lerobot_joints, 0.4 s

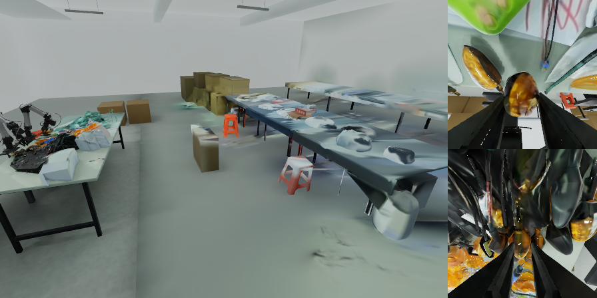R joints -35 77 48 -49 -9 60, 222 -352 92, 25 2 -97, -97 8 -25, 25. L joints -2 100 60 -74 5 -9, 191 212 63, -42 -7 -91, 16 -99 0, 46. Camera 1726 -3287 1052, 27 88 -39, 95 -30 0
{"right_j1.pos": -35.1, "right_j2.pos": 77.2, "right_j3.pos": 47.9, "right_j4.pos": -49.4, "right_j5.pos": -9.1, "right_j6.pos": 60.5, "right_grip.pos": 28, "left_j1.pos": -1.6, "left_j2.pos": 100.3, "left_j3.pos": 59.7, "left_j4.pos": -73.9, "left_j5.pos": 4.7, "left_j6.pos": -9.4, "left_grip.pos": 51}

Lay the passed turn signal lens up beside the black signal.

{"right_j1.pos": -36.2, "right_j2.pos": 82.0, "right_j3.pos": 47.2, "right_j4.pos": -44.0, "right_j5.pos": -9.5, "right_j6.pos": 59.5, "right_grip.pos": 26, "left_j1.pos": -1.7, "left_j2.pos": 101.9, "left_j3.pos": 57.6, "left_j4.pos": -70.0, "left_j5.pos": 4.8, "left_j6.pos": -9.6, "left_grip.pos": 0}
